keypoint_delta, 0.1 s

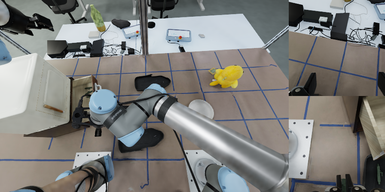R -272 546 75, -44 89 -11, -11 7 99, 10. L -472 270 453, -17 74 65, 97 0 25, 88. Camera 798, -5 91 41, 100 5 0

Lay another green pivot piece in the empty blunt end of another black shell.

R584520432498504537498497517 L500500500500500500500500500
